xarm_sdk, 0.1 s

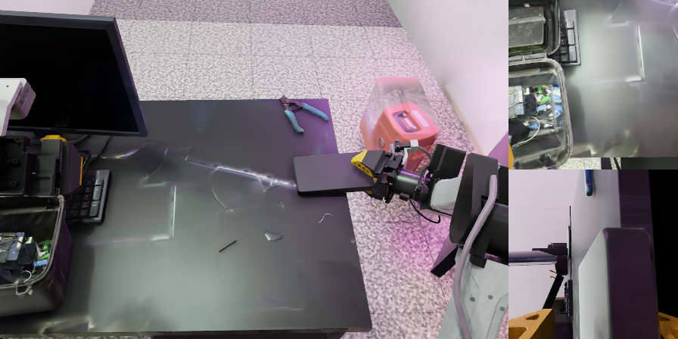R 513 -245 26, 53 83 -19, -3 -20 -98, 46. L 280 272 323, 49 0 -87, 0 -100 0, 93. Camera 2 -11 696, 60 0 -80, 0 -100 0
right.set_servo_cartesian([512.8, -245.3, 25.7, -100.8, -4.9, -31.7])
right.set_gripper_position(414)
left.set_servo_cartesian([279.6, 271.7, 323.0, -180.0, -29.2, 0.1])
left.set_gripper_position(839)

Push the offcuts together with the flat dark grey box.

right.set_servo_cartesian([513.5, -244.3, 36.5, -100.3, -5.1, -31.4])
right.set_gripper_position(244)
left.set_servo_cartesian([279.3, 271.7, 322.9, -179.9, -29.2, 0.0])
left.set_gripper_position(841)
